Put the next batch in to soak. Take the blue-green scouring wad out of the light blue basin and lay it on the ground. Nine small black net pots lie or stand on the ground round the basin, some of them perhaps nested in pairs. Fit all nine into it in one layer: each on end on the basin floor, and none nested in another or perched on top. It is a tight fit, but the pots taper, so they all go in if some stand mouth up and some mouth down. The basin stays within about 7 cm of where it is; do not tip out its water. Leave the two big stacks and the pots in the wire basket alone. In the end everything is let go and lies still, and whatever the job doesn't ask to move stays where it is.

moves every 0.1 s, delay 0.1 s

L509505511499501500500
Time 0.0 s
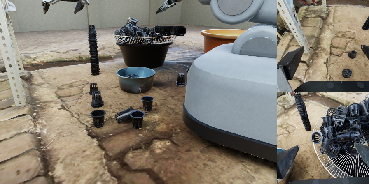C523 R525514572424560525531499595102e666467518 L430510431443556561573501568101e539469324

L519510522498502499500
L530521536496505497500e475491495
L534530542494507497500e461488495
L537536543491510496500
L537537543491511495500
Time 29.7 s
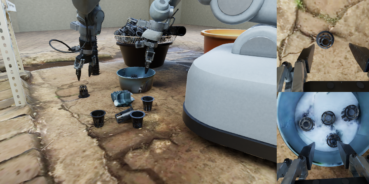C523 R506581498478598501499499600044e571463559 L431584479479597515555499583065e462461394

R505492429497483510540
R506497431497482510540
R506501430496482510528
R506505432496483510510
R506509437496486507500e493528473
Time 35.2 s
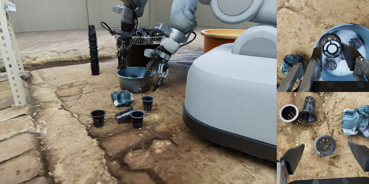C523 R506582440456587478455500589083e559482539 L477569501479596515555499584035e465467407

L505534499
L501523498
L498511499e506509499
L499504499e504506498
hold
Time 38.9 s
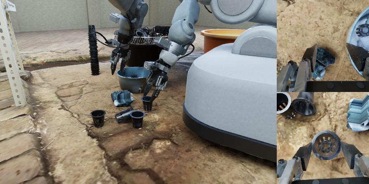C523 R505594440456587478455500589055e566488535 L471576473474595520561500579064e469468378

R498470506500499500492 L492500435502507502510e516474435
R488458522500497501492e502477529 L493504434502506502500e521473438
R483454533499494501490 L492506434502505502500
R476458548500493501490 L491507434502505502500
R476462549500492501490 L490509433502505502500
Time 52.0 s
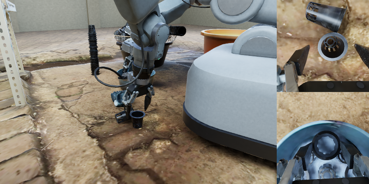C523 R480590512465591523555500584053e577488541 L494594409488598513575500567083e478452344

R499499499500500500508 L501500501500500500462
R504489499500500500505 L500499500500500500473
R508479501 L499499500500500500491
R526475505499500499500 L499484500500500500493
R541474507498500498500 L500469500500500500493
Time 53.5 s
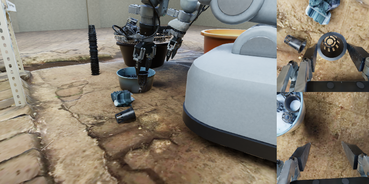C523 R542571519477596515555500584061e624463559 L501566448488599511566500575054e473464362

R539503504e527480498 L503494566501494501490e500533561
R529504504 L502498565500494501490e503529562
R512502501 L503506564500494500490
R506501501 L502512563500494501490
L500523550500495501490
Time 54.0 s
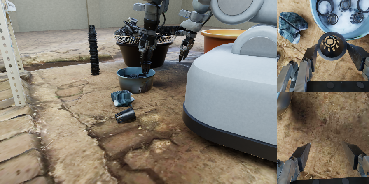C523 R557572521479597514555500584061e634454560 L505566482487599511558499581054e473479393

L500532538499496501490e509508542
L497532518498497501490e504502526
L496525507
L495513500
L499504500
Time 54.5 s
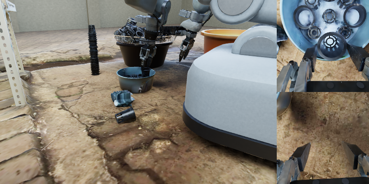C523 R557572521479597514555500584061e634454560 L505578496485598510555500584054e478483409

hold
hold
L501507499
L502514498
L502518496
L501518498
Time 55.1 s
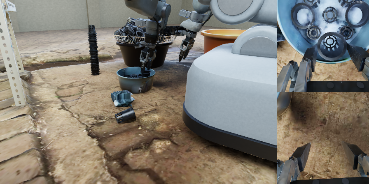C523 R557572521479597514555500584061e634454560 L506582495485598510555500584054e479484409

L500518499
L500518499e501501503
L499513498e500499503
L498509499
L498504500
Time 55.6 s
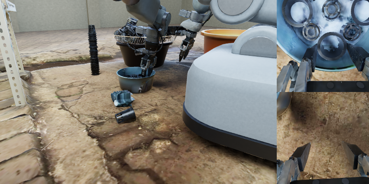C523 R557572521479597514555500584061e634454560 L506590495486598509555500584054e480485411

hold
hold
hold
L500500500500500500514
L500499500500500500507
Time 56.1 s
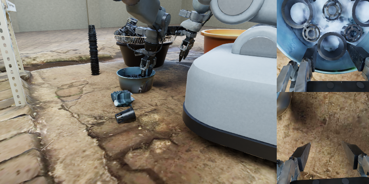C523 R557572521479597514555500584061e634454560 L506591495485598509555500584055e480485411

L498485500500502500500
L496471500500505500500
L488456504501515500500
L483448505501523500500
L479448505501523500500
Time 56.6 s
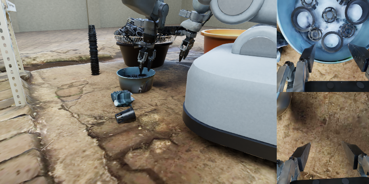C523 R557572521479597514555500584061e634454560 L503578495488599511567500574061e474479409

L481451505501522500500
L483462505501515501500
L486471504501508501500
L494485502501503500500e489480501
L496494501e493486502
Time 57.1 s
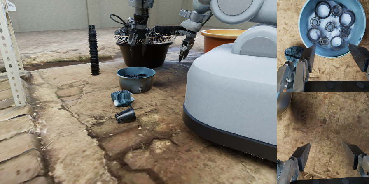C523 R557572521479597514555500584061e634454560 L496560496491599515585500553061e464466406

L498499499
hold
hold
hold
hold
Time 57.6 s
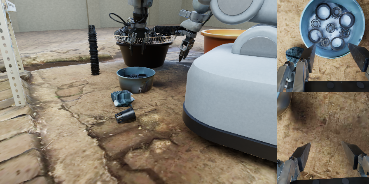C523 R557572521479597514555500584061e634454560 L495559496491598515585500553061e463463407

hold
hold
hold
hold
hold
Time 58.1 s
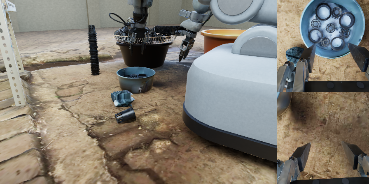C523 R557572521479597514555500584061e634454560 L495559496491598515585500553061e463463407

hold
hold
hold
hold
hold
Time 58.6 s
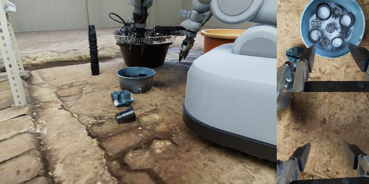C523 R557572521479597514555500584061e634454560 L495559496491598515585500553061e463462407

done
